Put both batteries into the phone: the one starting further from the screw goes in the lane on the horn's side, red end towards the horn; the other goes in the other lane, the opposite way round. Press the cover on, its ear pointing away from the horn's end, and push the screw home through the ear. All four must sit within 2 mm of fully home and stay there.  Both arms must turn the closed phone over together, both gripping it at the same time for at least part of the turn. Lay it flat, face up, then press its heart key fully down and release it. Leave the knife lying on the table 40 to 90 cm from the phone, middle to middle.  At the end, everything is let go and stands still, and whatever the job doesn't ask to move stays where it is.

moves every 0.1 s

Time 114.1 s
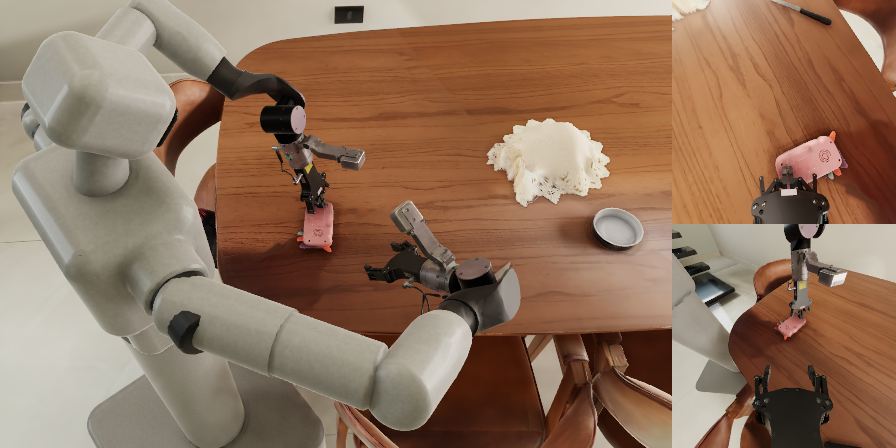C554 R522753415444557560573499569069e519675320 L492783472530595487461499408003e410675501

L500500503
L500501502
L500501502
L500501502
L500501502
L500500502
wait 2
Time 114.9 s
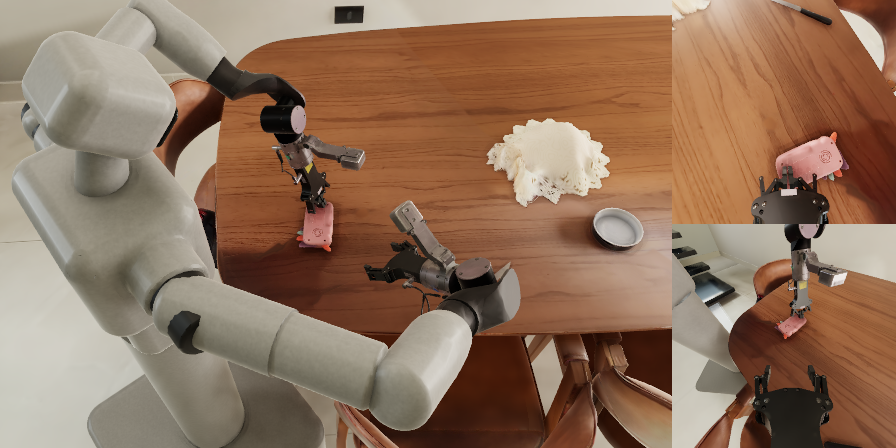C554 R522753415444557560573499569069e519675320 L492783472530595487461500408003e410675501

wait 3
L500500501
L500500502
L500501502
hold
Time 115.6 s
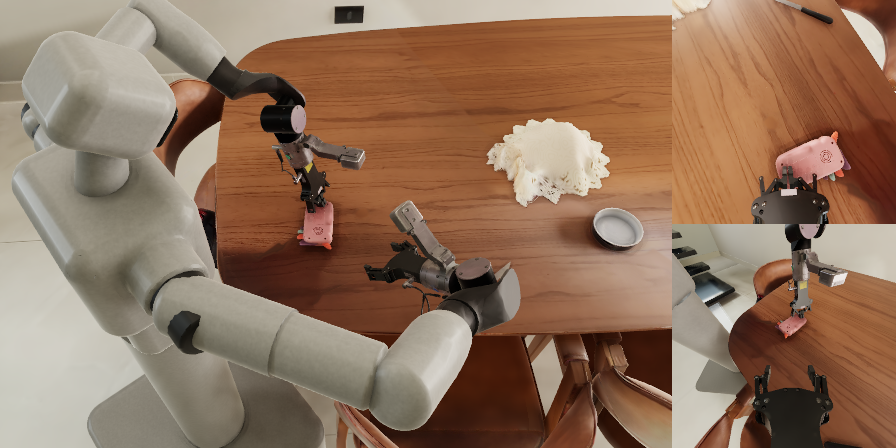C554 R522753415444557560573499569069e519675320 L492783473530595487461500408003e410675501

L500501501
L500502500
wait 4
L500500500
L499498500
L500498500496500501500
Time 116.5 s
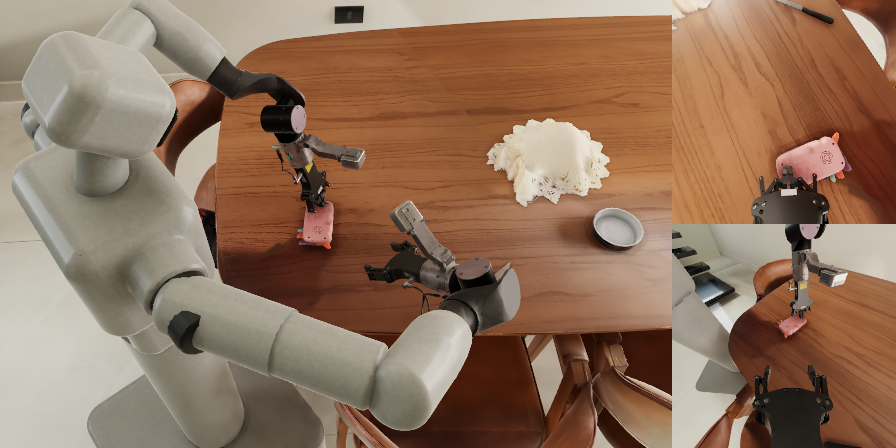C554 R522753415444557560573499569069e519675320 L492783473530594486461499408003e410675501

L500497500492500502500
L500498502489500502500
L500499503488500502500
L501499503489499502500
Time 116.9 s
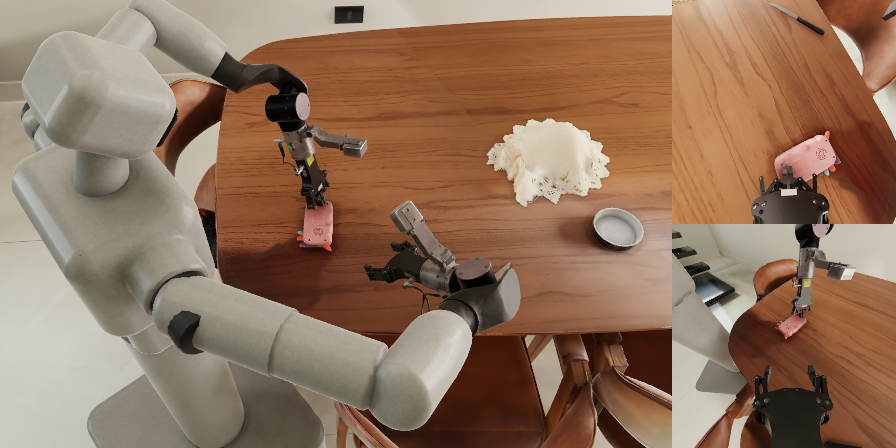C554 R522753415444557560573499569069e519675320 L491783473526592471461483410003e410676501

L501499503489499502500
L501499502493500501500
L502500501
L502499499
